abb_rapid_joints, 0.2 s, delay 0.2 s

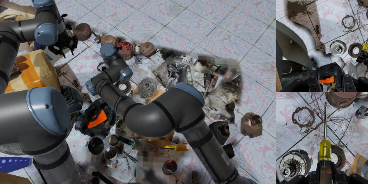R joints -48 -154 -55 -50 82 30, 762 161 177, 23 2 -97, 20 -98 3, 23. L joints -74 -119 -76 -76 90 -13, 692 358 427, -1 -1 -100, 48 -88 0, 38. Camera 74 -32 1254, 46 3 -89, 7 -100 0
T_ROB_R: MoveAbsJ [-47.8,-154.5,-54.7,-50.1,82.1,29.6], vmax, fine, tool0;
T_ROB_R: g_MoveTo 23.5;
T_ROB_L: MoveAbsJ [-73.9,-119.2,-76.0,-76.0,89.6,-13.2], vmax, fine, tool0;
T_ROB_L: g_MoveTo 38.2;

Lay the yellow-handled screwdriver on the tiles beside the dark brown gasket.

T_ROB_R: MoveAbsJ [-51.4,-169.2,-42.2,-41.0,79.9,4.0], vmax, fine, tool0;
T_ROB_R: g_MoveTo 0.1;
T_ROB_L: g_MoveTo 37.8;
